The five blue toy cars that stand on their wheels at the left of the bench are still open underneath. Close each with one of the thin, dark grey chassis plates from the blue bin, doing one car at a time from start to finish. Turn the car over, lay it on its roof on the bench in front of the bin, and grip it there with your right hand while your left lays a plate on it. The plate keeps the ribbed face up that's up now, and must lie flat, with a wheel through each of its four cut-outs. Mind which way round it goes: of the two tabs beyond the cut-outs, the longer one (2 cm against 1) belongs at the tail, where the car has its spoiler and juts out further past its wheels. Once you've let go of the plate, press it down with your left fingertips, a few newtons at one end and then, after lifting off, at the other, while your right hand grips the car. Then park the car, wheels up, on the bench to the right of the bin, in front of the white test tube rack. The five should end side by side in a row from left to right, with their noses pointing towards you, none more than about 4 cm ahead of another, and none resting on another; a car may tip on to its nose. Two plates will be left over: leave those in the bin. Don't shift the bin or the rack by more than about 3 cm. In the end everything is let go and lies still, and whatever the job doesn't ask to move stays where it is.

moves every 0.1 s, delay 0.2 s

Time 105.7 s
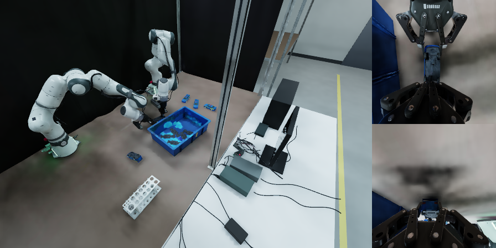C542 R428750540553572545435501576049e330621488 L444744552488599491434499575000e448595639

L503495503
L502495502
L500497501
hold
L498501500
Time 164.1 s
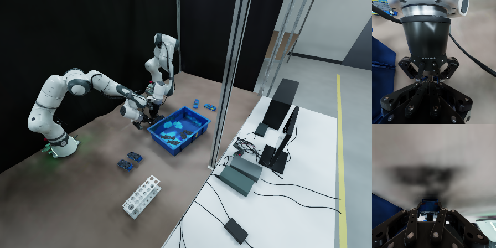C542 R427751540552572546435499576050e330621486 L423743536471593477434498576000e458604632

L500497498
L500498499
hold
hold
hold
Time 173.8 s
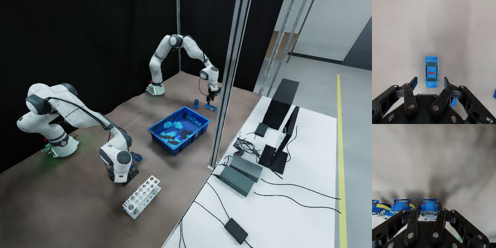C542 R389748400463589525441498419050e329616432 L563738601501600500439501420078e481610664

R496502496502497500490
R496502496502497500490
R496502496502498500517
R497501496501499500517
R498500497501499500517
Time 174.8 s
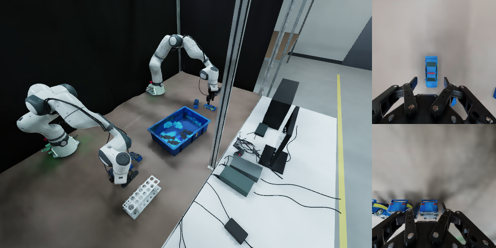C542 R388748399463589526444500417066e329616431 L563737600500600500439500420078e481610664

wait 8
R499496501 L499504500
R499494501 L500507500
R500485500 L501518499
R500477500 L502529499
R500464500 L504538497
R500454501 L506546495
R500448504500500498500 L506542493
R500445506 L507535492
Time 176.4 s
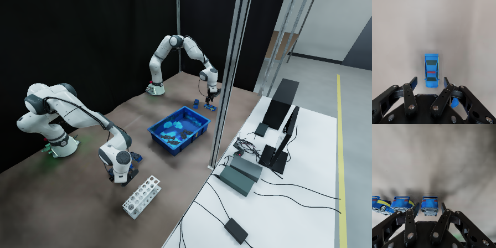C542 R389744399462589526444500417066e328615431 L561742602500600502439501421078e482611664

R503445515500497494500 L508523491
R506447524501495492500 L510513491
R510449538502492487500 L511508491
R511449548503489484500 L511506492
R512450555504487481500 L509507493
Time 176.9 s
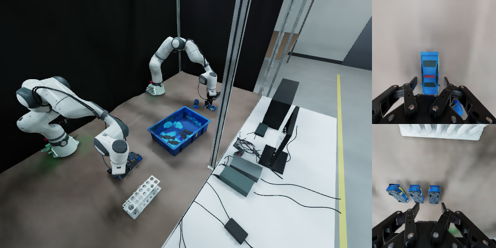C542 R392726402466591525446503416066e321607435 L560751602499600501439500421078e486616663

R514450559505486479500 L506508495
R515451561506486478500 L503506497499500501460
R515451560506487477500 L501504500499500501460
R516452559506487477500 L500501501499500501460
R516452558506487477500 L499498502500501500460
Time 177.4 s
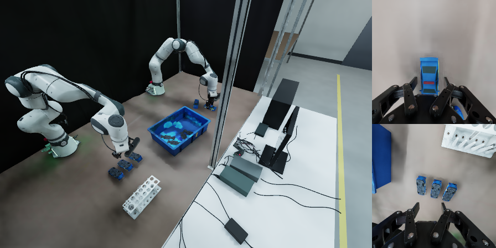C542 R399709418479595523461513409066e310596442 L563752600500600500439501421078e487618662

R516452558507486477500 L499497501500501500460
R516452558507486477500 L498497501500501500460
R517455557507486477500 L498492501500501500460
R517458556506487477500 L498487501
R518465556506487477512 L493472499
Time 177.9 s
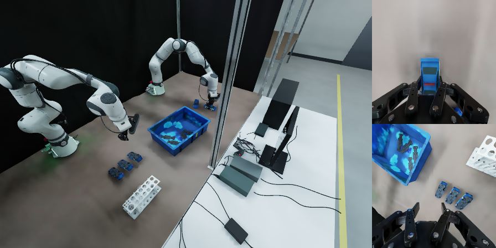C542 R408690441500596527485527405066e296589449 L563753600500600500440500420050e487618662

R517472555506487477512 L487458497500503500490
R517482555506487478512 L470437491500506501490
R517489553506487478500 L453421488501509502490
R517494552506487478500 L430411482502512502490
R518496551505487478500 L413406479502515502490
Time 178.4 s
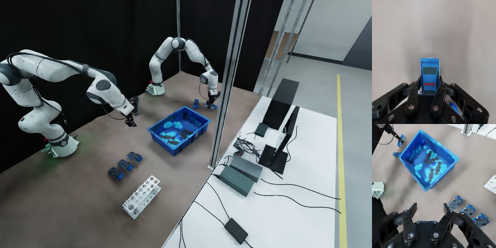C542 R417678463520592534510533406078e288586454 L563744596502600498437500422050e483614662

R518496550505487478500 L401407478503517501490
R519496550505488478500 L397411480503518501490
R520497549505488478500 L398422483500520501490
R522499548504488479500 L401431484496522501490
R524501547504488479500 L406449485487526501490
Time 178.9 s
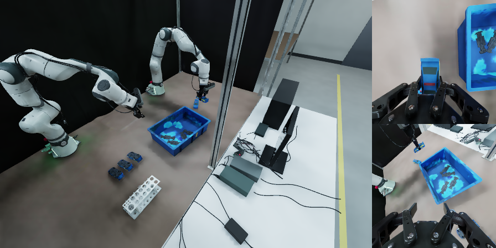C542 R424677484535582545536533413078e288586457 L535711579499600495423496436050e460595661

R525502547504489479500 L409463485480529501490
R528501547504489479500 L418480488473530500490
R523500531503493485500 L440491494476523498490
R525499531503493485500 L446496491472523498490e448498513
R520498517502496489500 L460497492477517498490e468499514
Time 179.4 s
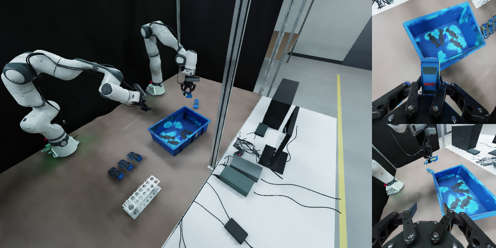C542 R430677503544570556557527422078e292587459 L502694565488596476407480468050e427585657

R523498524503495486500 L454497485471521499490
R519498516502497489500 L461496486475517499490
R522499526503495486500 L451495481469521499490
R518500518502498490500 L458493485474517499490
R522500526503496487500 L447492480468521499490
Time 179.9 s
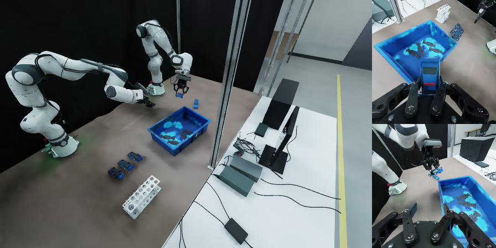C542 R435676515547561564569519430078e299590461 L483694559476582448403475506050e417584660

R518501518502498490500 L458491484474516500490
R522501526502496487500 L449491479467519500490
R519502517502498490500 L462493483474514501490
R521501522502497488500 L460495480471514501490
R522502526502496487500 L460495478470514502490
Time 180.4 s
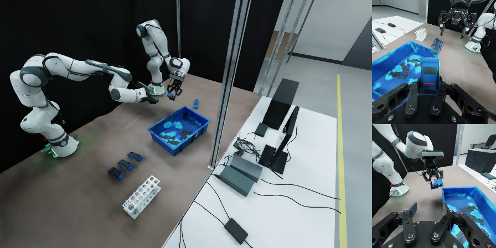C542 R439676525548553570577512437078e305592462 L466693552460561431409484538050e418584661

R521501526502496487500 L466495479473511503490
R520502523502496489500 L474497483478507503490
R516502514502498492500 L487497488486503502490
R513502506502500495500 L495495491491500502490
R510501500502502497500 L499492492494499501490
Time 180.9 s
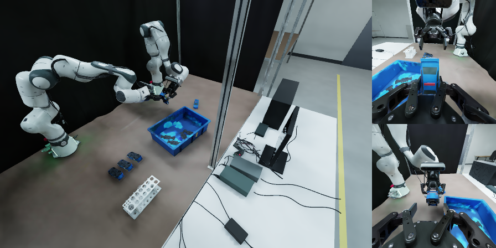C542 R443676536549545575583503444078e311596463 L453693547447540425418497557050e426584659

R507500498501502498500 L501490492494498501490
R505499497501502498500 L500491492495498501490
R505500497501502498500 L500492493495498501490
R504501497501502498500 L500494495496498501490
R503502497 L500497497
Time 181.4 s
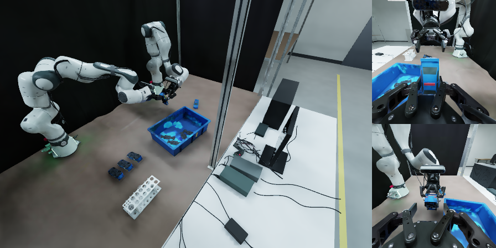C542 R445676537549543576584501445078e313597463 L452693546446536424418499557050e428584658

R503502497
R502502497
R502501498 L499502502
L499502502
L499501502
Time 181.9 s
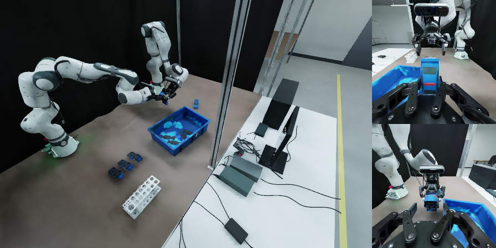C542 R446676537550542576583501444078e313597463 L452691544447534422417500556050e428584658

hold
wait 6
R501501503
R502502507
R506506515
R510510522499500501500
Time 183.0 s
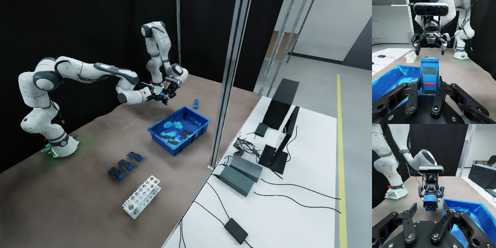C542 R446676537551542575583500444078e314598463 L452692545447534422417500556050e428584658

R514514526
R517516527
R516514522
R514511515
R510505508
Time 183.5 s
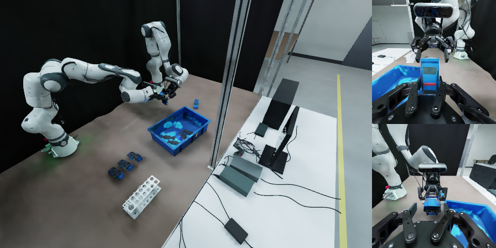C542 R449680545551543575583500444078e318601466 L452692545447534422417500556050e428584658

R506501503
R503498500
R501497500
R500497500500500500460
R499498500500499500460
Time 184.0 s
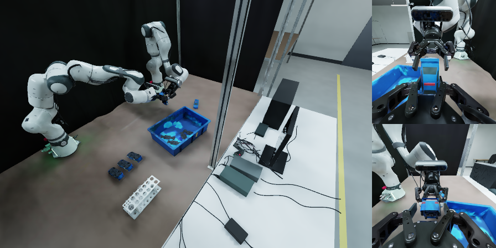C542 R452683548551542575582501443078e322605468 L452692545447534422417500556050e428584658

R499499500500499500460
R498499500500499501460
R498499500500499501460
R498499500500499501460
R498499500500500501460
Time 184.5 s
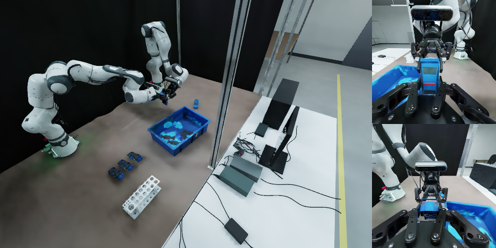C542 R453682548551542575582500443050e322605468 L452692545447534422417500556050e428584658

R498500500
R498500500
R498500500
R498500500
R498500500
